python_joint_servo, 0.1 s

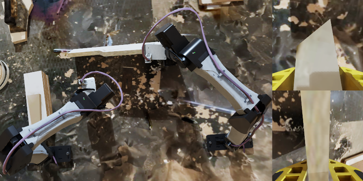R joints 41 111 114 -67 11 -55, 371 -126 237, 45 14 -88, 89 2 46, 17. L joints -54 95 62 -51 -18 -60, 221 187 83, 31 11 -94, 14 -99 -7, 52. Camera 51 10 1073, 20 -1 -98, -7 -100 0
right.servo_j([0.709, 1.937, 1.983, -1.161, 0.189, -0.958])
right.gripper.move(0.017)
left.servo_j([-0.935, 1.656, 1.080, -0.896, -0.320, -1.045])
left.gripper.move(0.052)

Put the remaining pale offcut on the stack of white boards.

right.gripper.move(0.000)
left.servo_j([-0.801, 1.530, 1.022, -0.911, -0.278, -0.901])
left.gripper.move(0.012)
